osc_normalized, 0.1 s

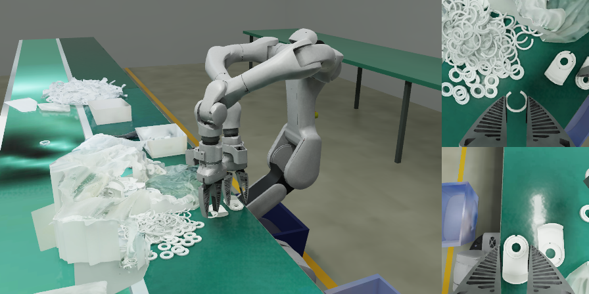R 369 227 27, 0 24 -97, 100 1 1, 56. L 515 359 77, 0 0 -100, -87 -50 -1, 41. Camera 968 1682 810, -33 -88 -34, -94 35 0

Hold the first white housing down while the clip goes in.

[0.001, -0.044, 0.024, 0.144, -0.004, -0.007, -0.10, 0.000, 0.000, 0.000, 0.000, 0.000, 0.000, 0.52]
